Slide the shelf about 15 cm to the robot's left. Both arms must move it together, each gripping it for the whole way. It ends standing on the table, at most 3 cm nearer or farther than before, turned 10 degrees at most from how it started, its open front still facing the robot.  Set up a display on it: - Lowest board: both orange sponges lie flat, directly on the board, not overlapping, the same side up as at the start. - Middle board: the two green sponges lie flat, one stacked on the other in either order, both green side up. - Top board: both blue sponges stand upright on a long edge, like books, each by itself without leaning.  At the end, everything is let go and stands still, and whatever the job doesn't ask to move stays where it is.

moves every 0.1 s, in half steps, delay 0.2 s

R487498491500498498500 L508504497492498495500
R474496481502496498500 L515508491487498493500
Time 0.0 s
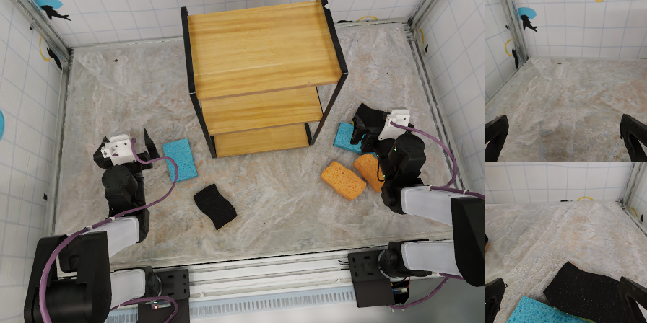C572 R584692346498533594600501502096 L422685331475520595597505525096

R455492467504492496500 L526512484477494486500
R444482458509492495500 L534510483474490481500
R440472452513492495500 L538516480468488479500
R441470450513494495500 L536524477464484476500
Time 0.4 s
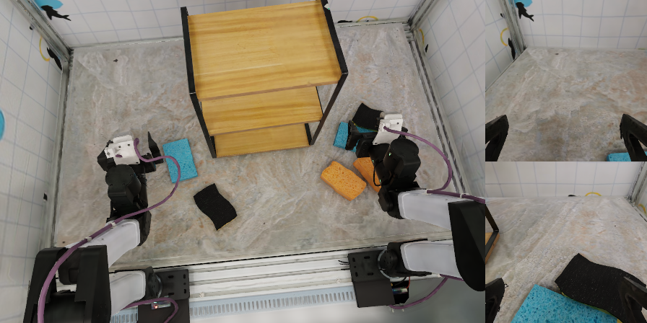C572 R579694343493535594600500507096 L426688329476528593597504524096

R460474462511498495500 L522526476468484481500
R462478462511500495500 L523530470468482483500
R460484456509500495500 L525526468470482483500
R457486452507498495500 L531516471472484483500
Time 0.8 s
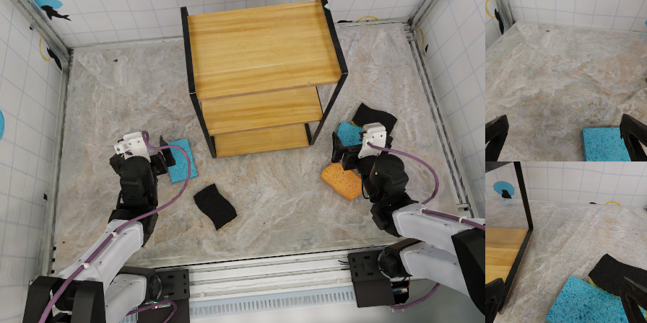C572 R567691335485530594599496516096 L433691327477545587596498526096

R457482452508498497500 L533508469474482481500
R458482452508500497500 L536506465472480483500
R457488448508500497500 L538508462472482483500
R459488446508500497500 L536506457469480485500
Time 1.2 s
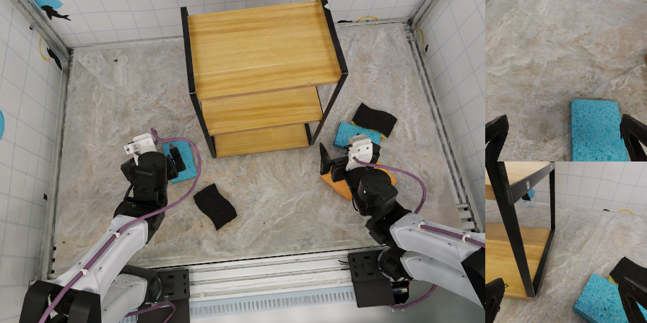C572 R557689327479527594597492524096 L440696322478560577595495531096

R461484448508500497500 L535508451469478485500
R461482448508500497500 L537508449467480487500
R461480446508500497500 L537510445465480489500
R461480446508500497500 L538510443461478490500
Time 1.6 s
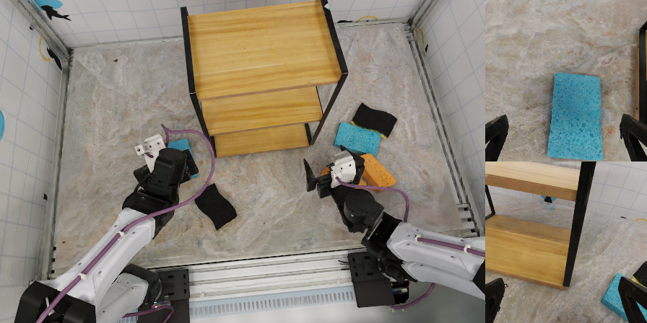C572 R545688317470524592594487533096 L448696317481571568593490536096

R459476450508500499500 L538508441461480490500
R457468452510502501500 L540506440461480490500
R453464451510500503500 L543506434459480490500
R454470453510500501500 L543506434459482490500
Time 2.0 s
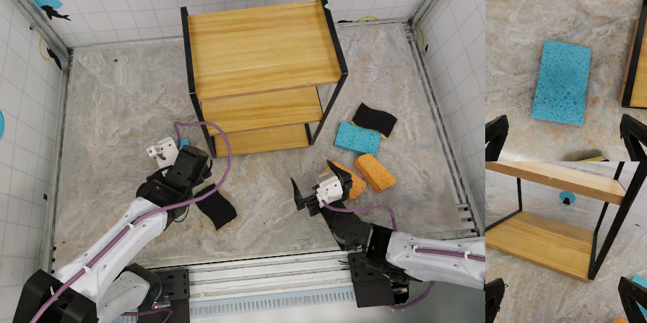C572 R536687306463522590589482541096 L457697312482582554590491543096

R458474456508502501500 L541504434459482490500
R462476460508502499500 L534502435461482490500
R465474464506502501500 L530500439463484492500
R476478474506504503500 L523500448466486495500
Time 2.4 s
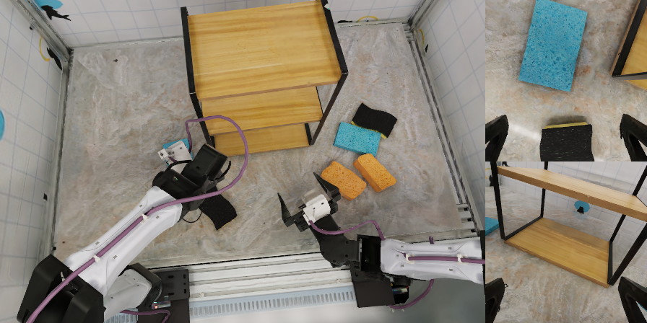C572 R527684296457519588586479547096 L465698305485590540586492550096

R480482478504506500500 L517498453470488497500
R484486482504506500500 L514498457474490497500
R483484484504504502500 L512496459476492500500
R487486487 L509496465478494500500
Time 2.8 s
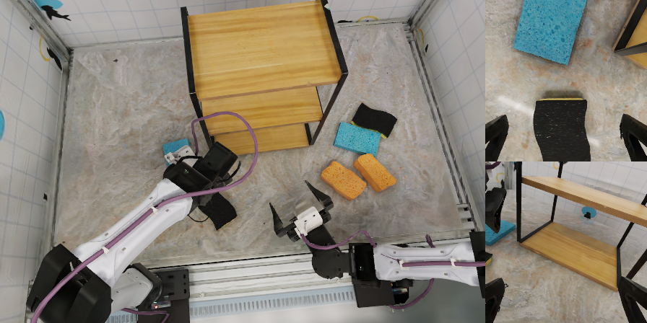C572 R522682291454517587584476549096 L470698301488595528583494556096

R487486489 L507494469480494500500
R485482488502504504500 L507494469482494502500
R485482488 L507494469482496502500
R487486489502504502500 L507494471482496502500
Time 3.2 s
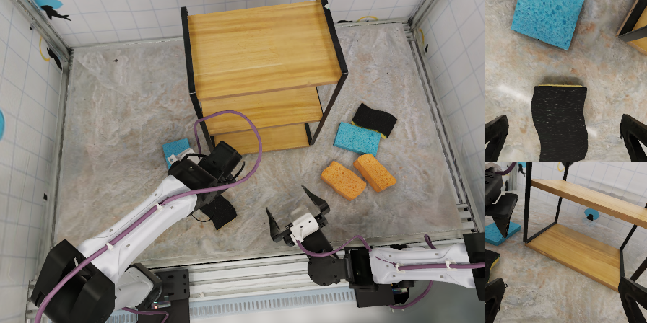C572 R520682288453517587583475550096 L472698298490597522581495558096

R491490491 L501494474484496502500
R496492496 L498494478486498503500
R498490500502506502500 L496494480487498505500
R498490502502506502500 L496494482489498505500
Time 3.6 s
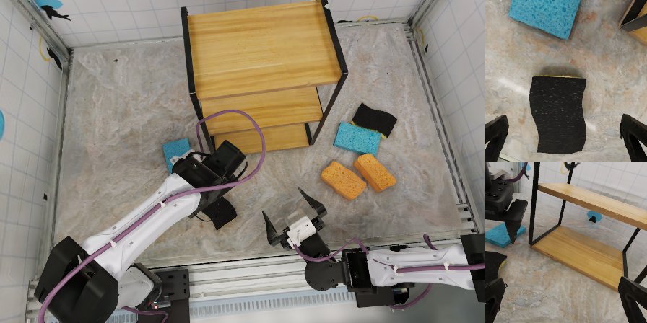C572 R518681287452516586583475551096 L474698297491598518580496560096

R498490500 L494494481489498505500
R498490500 L494494481491500505500
R498488500 L494494481491500505500
R498488500 L494494483491500505500
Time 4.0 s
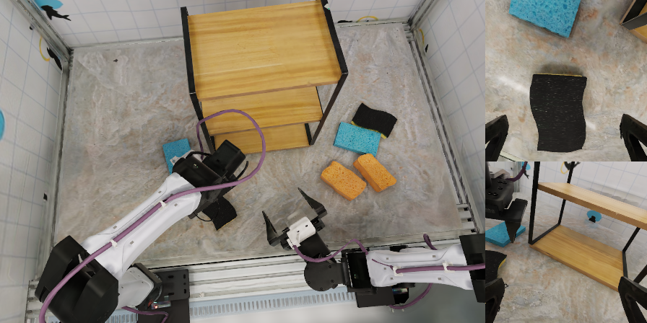C572 R518681287452516586583475550096 L474698296491598517580497560096

R498488500 L494494483491500505500
R498488500 L494494483491500505500
R498488500 L494494483491500505500
R498490500 L494494483491500505500
R498496502 L494494483491500505500
L493494485491500505500
L495496487494498503500
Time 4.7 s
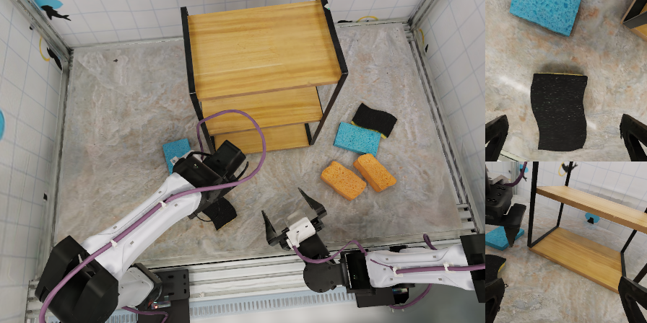C572 R518680286454515587584476549096 L474698296491598516580497560096

L495500491494498503500
L495502493
L496500496
L496500496
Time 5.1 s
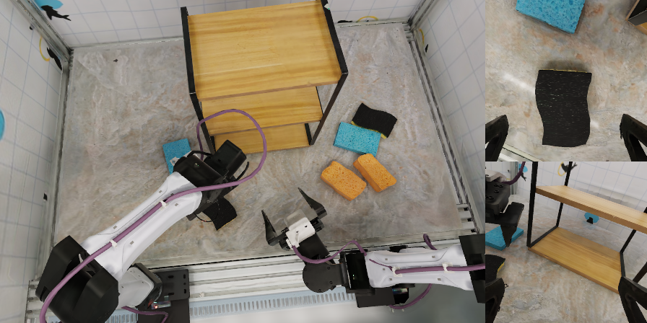C572 R518680287454515587584475548096 L474698295490598514580500560096

L498500496
hold
hold
hold
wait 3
